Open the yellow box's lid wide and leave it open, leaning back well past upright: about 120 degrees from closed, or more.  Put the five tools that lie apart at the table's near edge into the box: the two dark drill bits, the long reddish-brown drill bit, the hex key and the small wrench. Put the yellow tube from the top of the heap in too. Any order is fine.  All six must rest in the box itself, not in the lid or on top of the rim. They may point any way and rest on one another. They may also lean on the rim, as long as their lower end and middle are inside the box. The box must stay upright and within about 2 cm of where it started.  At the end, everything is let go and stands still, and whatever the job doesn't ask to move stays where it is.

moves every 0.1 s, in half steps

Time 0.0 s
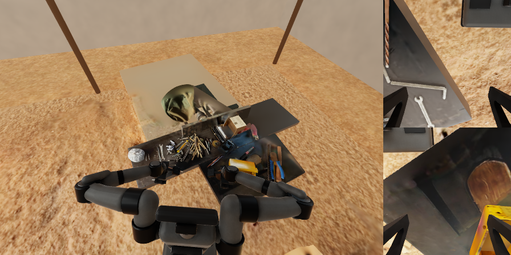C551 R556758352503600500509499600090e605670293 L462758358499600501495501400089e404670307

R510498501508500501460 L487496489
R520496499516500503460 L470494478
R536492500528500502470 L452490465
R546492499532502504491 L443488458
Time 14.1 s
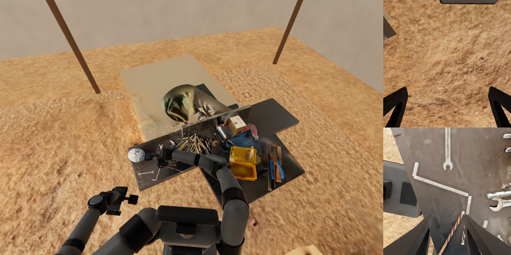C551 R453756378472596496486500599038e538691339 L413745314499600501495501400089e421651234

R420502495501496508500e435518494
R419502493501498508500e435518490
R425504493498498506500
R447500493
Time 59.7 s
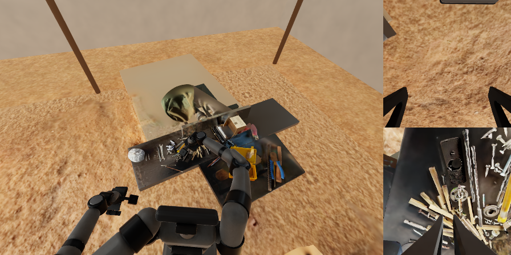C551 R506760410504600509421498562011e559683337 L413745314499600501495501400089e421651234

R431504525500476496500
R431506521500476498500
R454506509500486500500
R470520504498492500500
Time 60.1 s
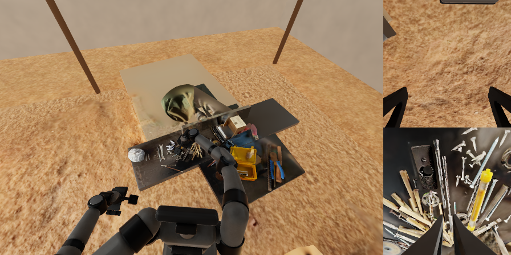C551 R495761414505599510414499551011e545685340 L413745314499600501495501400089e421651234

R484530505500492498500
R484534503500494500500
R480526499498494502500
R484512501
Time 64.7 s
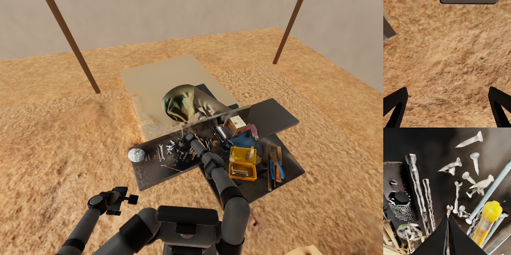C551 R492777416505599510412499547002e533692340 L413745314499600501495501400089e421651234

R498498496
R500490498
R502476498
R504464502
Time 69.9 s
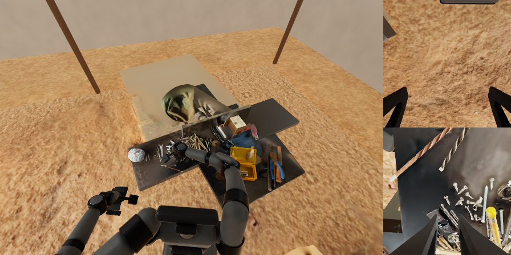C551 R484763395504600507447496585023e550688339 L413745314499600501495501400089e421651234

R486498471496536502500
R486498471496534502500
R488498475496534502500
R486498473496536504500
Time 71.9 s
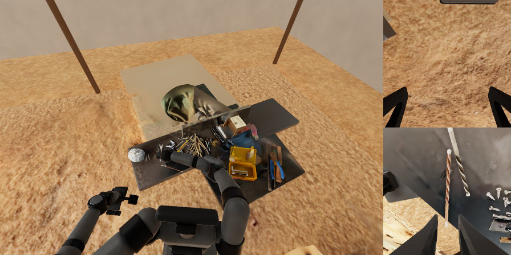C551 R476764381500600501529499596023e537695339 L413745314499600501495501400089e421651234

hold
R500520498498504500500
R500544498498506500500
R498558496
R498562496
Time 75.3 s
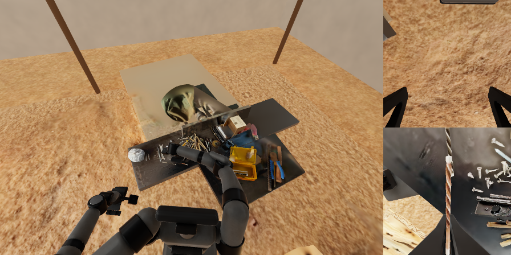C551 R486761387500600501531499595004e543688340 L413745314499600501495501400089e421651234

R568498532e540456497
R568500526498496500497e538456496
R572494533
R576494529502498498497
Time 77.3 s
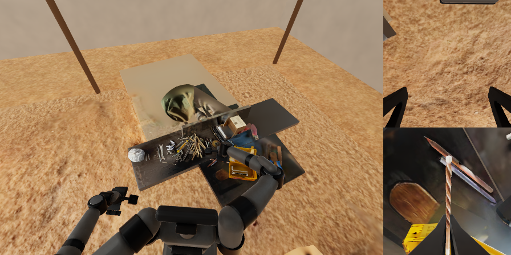C551 R555760387499600501520499598004e586666318 L413745314499600501495501400089e421651234

R573498477
R571496477498496500497
R571496475
R573498475
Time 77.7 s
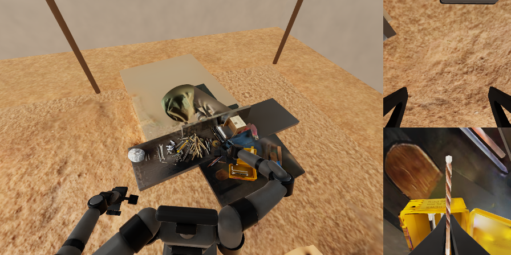C551 R569760383499600501518499598004e592663311 L413745314499600501495501400089e421651234

R573500475498498498497
R573500475498496498497
R573498475
R569514477498498498497
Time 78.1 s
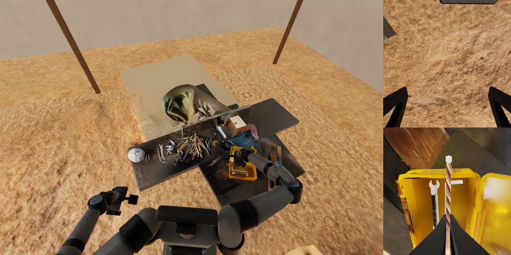C551 R582760379499600501515499599004e596662305 L413745314499600501495501400089e421651234

R559528480e517516481
R533524488e513516489
R513536485
R500536496
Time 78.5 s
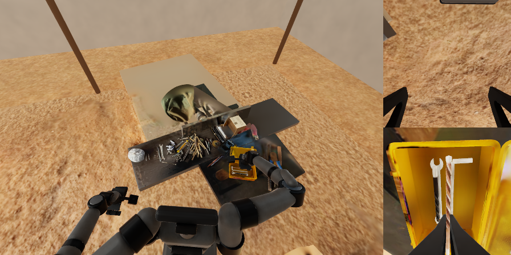C551 R589765376500600500515500599004e598664303 L413745314499600501495501400089e421651234

R498534502
R498530502
R498518504
R498514506
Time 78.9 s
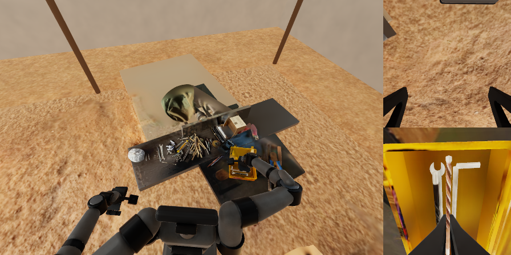C551 R589771376500600499515501599004e598667304 L413745314499600501495501400089e421651234

R498514506
R498514504
R498514504
R500510506
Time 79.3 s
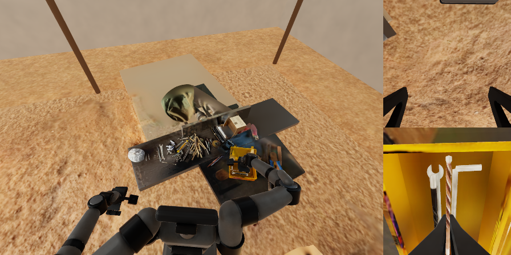C551 R589773376500600499515501599004e597669305 L413745314499600501495501400089e421651234

R498510504
R498512504
R498508504
R500502504502498500514
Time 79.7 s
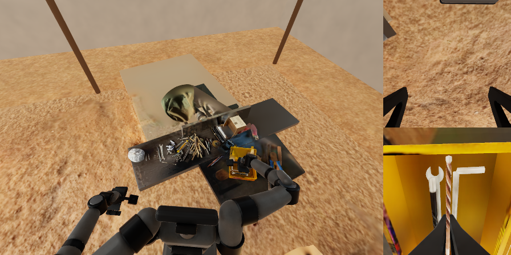C551 R589775376500600499515501599005e597670306 L413745314499600501495501400089e421651234

R498500506502498500512
R498500504502498500510
R500500504
hold
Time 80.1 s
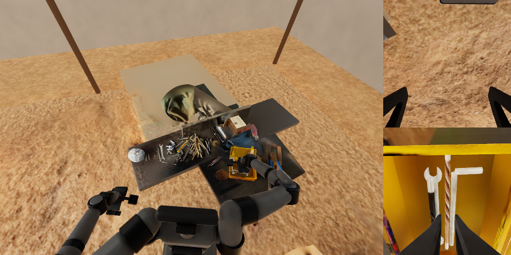C551 R589775376500600500515500599015e597669306 L413745314499600501495501400089e421651234

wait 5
R500482500
R500462500
R498442496
R500426500
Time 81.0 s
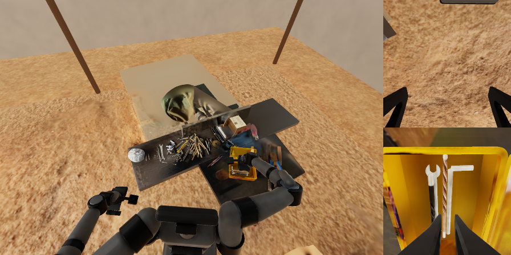C551 R588769377500600501513499599015e598667304 L413745314499600501495501400089e421651234

R478438501
R458454499
R434480498496500502509
R424496499496500502509
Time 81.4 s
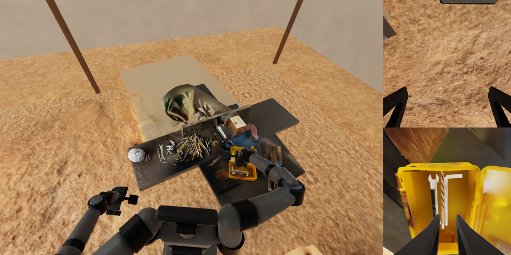C551 R580759379500600502515498599021e596662304 L413745314499600501495501400089e421651234

R420502501496500500505
R420502501
R422500507
R422500507
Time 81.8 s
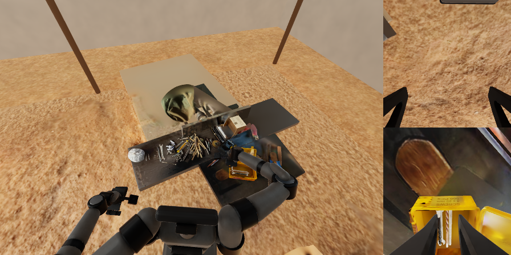C551 R566760379501600500515500599023e593664310 L413745314499600501495501400089e421651234

R422500505
R418498507
R420498507
R420498507
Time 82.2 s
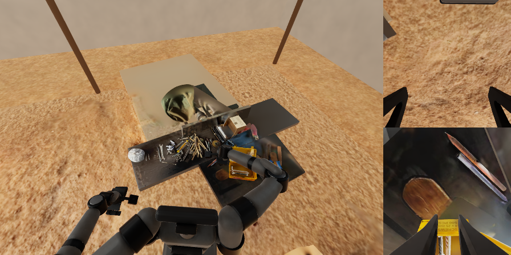C551 R551759382501600500515499599023e588666317 L413745314499600501495501400089e421651234

R420498505500500502500
R420498507e472526536
R422502503
R422504501
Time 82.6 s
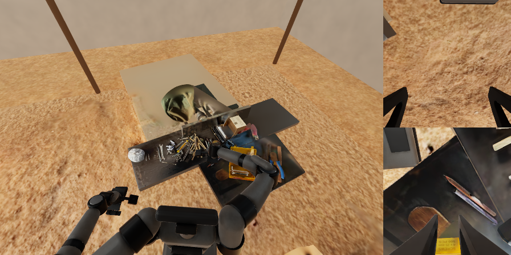C551 R538758384500600502516498599023e583669323 L413745314499600501495501400089e421651234

R422504501496500500500
R424500505
R422500503
R422500503
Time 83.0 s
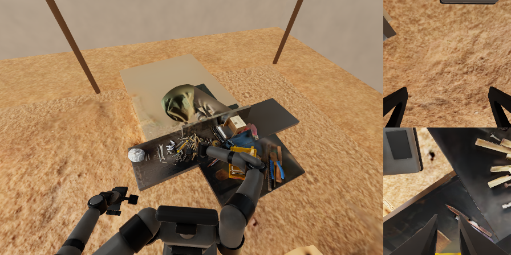C551 R522758386500600501516499599023e573674330 L413745314499600501495501400089e421651234

R422500503
R422502501
R422502503
R424500503498502500500
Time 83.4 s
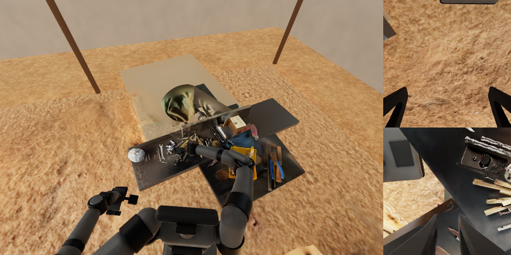C551 R507758388500600501517499599023e562677336 L413745314499600501495501400089e421651234

R424498505
R422500503
R422500501
R422498499
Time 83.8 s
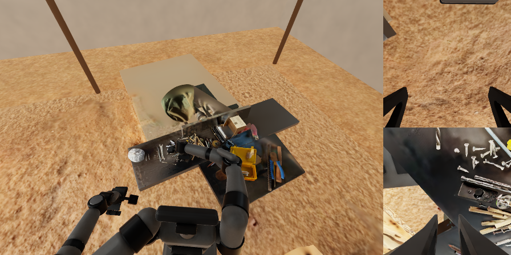C551 R494758390500600502517498598023e551679339 L413745314499600501495501400089e421651234

R422498501
R422498501
R422500499
R424498499
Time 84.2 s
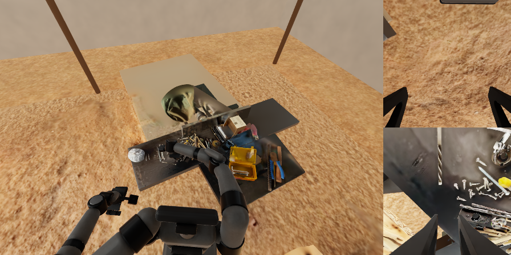C551 R480758392501600502518498598023e536680339 L413745314499600501495501400089e421651234

R448498495
R456502495
R462506498
R462506496
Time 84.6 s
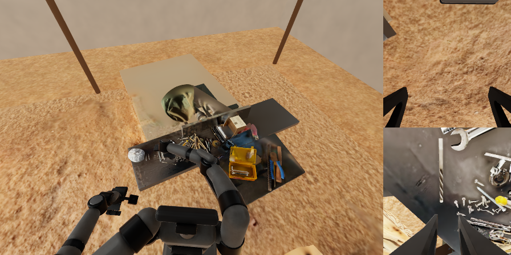C551 R471759393501600502518498598023e525680338 L413745314499600501495501400089e421651234

R461502493498500502500
R474502494
R488510495
R494514496
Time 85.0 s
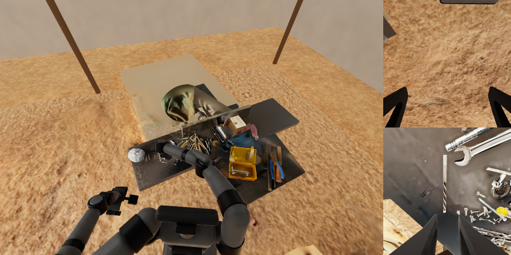C551 R467760393500600501518499598023e520681337 L413745314499600501495501400089e421651234

R498514498
R494510496
R494510496
R494510496
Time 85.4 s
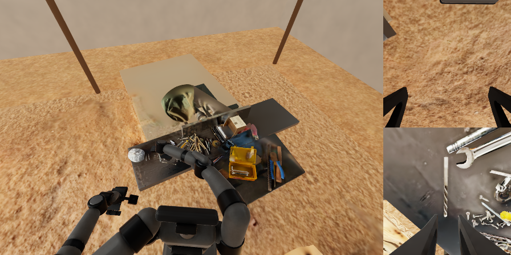C551 R466762393500600500518500598023e519682337 L413745314499600501495501400089e421651234

R496512498
R496506498
R496502498
hold
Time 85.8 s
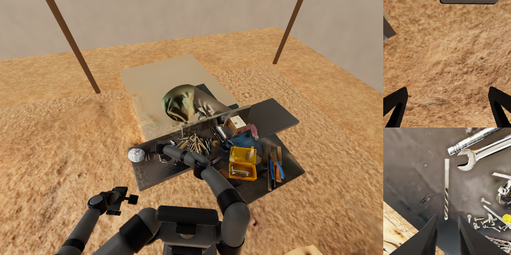C551 R466764392500600500518500598023e518683336 L413745314499600501495501400089e421651234

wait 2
R496522498
R494544496500504500500
R495558492
R493558492
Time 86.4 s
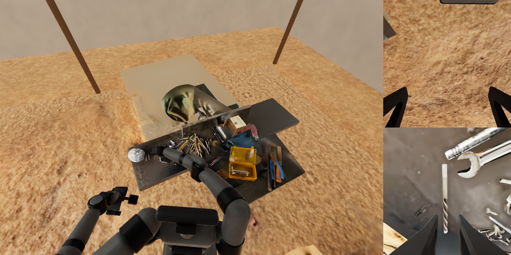C551 R466772393501600501520499598023e515687335 L413745314499600501495501400089e421651234

R493542492
R493526492
R494514498
R496512500e502516500
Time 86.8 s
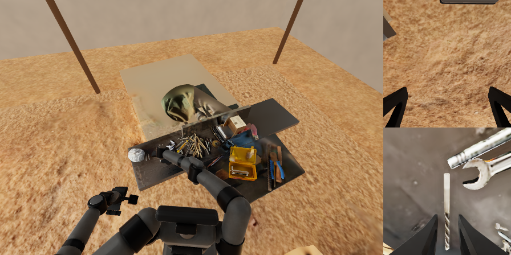C551 R465777393500600501520499598024e512690334 L413745314499600501495501400089e421651234

R498510498498500500495e508518501
R501510492496500500495
R503508492496500500494
R506508494498502500494
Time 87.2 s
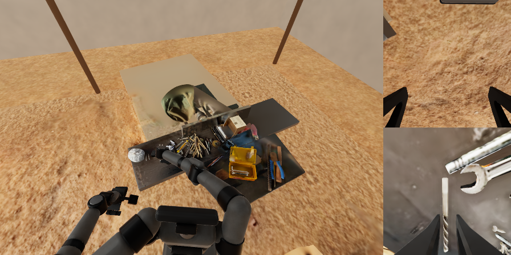C551 R464777393500600501520499598018e513691334 L413745314499600501495501400089e421651234

R506506496498502500494
R506508498498500500495
R504506498500500500495
R506504496500500500495
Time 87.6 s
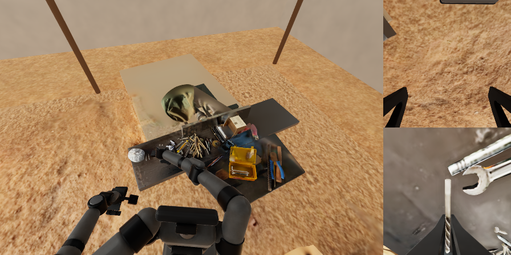C551 R464777392499600501520499598006e513692334 L413745314499600501495501400089e421651234

R510504497498500498495e496496498
R508504497e492492497
R508502499
R506504498
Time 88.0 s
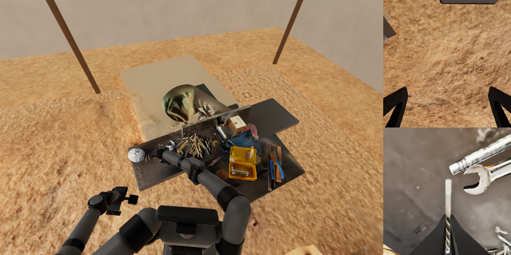C551 R464777392499600501520500598005e513691334 L413745314499600501495501400089e421651234

R506492498500500500507
R506480498
R506454500
R504430504
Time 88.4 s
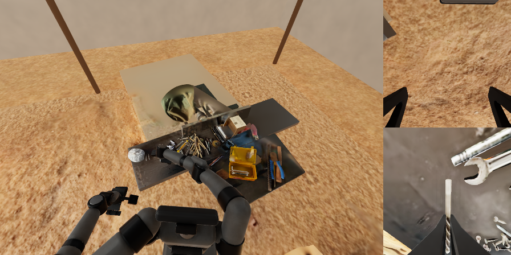C551 R465772392499600500521500598005e517690336 L413745314499600501495501400089e421651234

R502426502
R504434502
R508464501
R506488502
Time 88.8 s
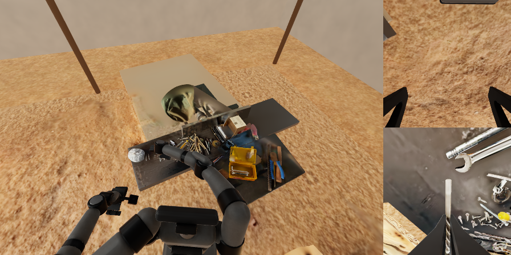C551 R465760393499600502520498598005e519684337 L413745314499600501495501400089e421651234

R502500496
R500502494
R500502494
R500502494
R500500496
